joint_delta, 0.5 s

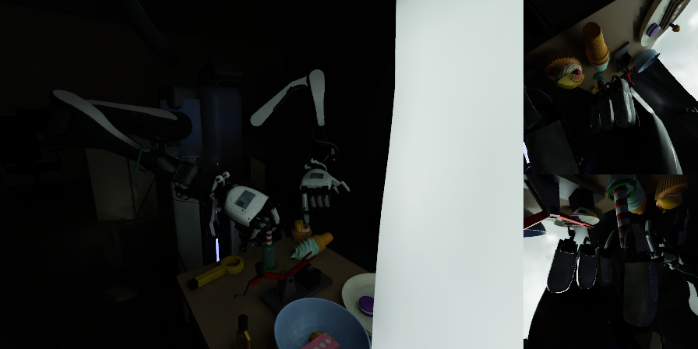R joints -33 -53 30 -122 -37 91, 334 -7 123, -14 95 -28, -99 -13 3, 14, tips 49 87 59, 51 48 65, 27 74 -2, 39 71 -18, 48 69 -36. L joints 66 -29 38 21 -52 48, 297 175 89, -23 -47 -85, 72 -67 17, 78, tips 29 -132 64, 35 -24 75, 25 -74 9, 40 -72 -4, 57 -69 -15. Camera 821 -345 411, -81 53 -25, 55 84 0

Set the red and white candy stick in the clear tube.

R439457533432458557486t500500500i500500500m500500500l500500500 L499497501504500496506t500501500i500499500
